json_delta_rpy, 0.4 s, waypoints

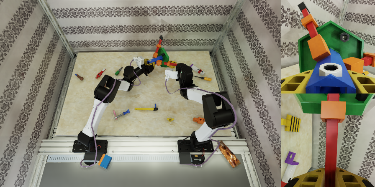R 463 -243 180, 96 -1 -27, 27 7 96, 12. L 522 -66 149, 54 -82 19, -83 -49 26, 38. Camera -173 -11 966, 49 2 -87, 0 -100 -2

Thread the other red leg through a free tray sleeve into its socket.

{"right": {"position": {"x": 4.1, "y": 9.1, "z": -1.7}, "rotation": {"roll": 0.5, "pitch": 0.5, "yaw": -0.4}, "grip": 0.07}, "left": {"rotation": {"roll": -0.1, "pitch": -0.1, "yaw": 0.1}, "grip": 0.00}}
